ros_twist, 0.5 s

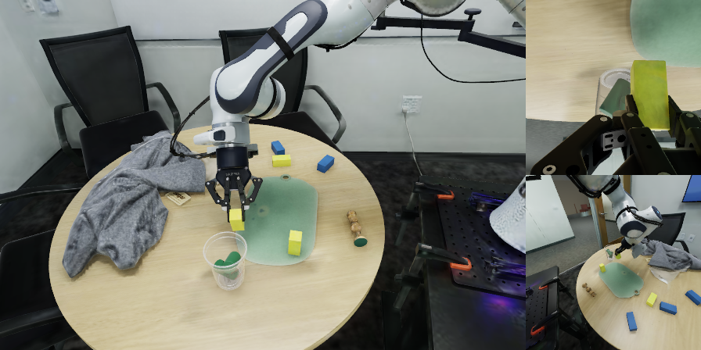R 622 103 101, -21 59 -78, -96 -29 4, 29. Camera 405 574 651, 23 -73 -64, -96 -27 -3

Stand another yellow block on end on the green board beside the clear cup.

twist: {linear: {x: -0.032, y: -0.004, z: -0.047}, angular: {x: 0.32, y: 0.04, z: -0.29}}
gripper: {position: 0.000}
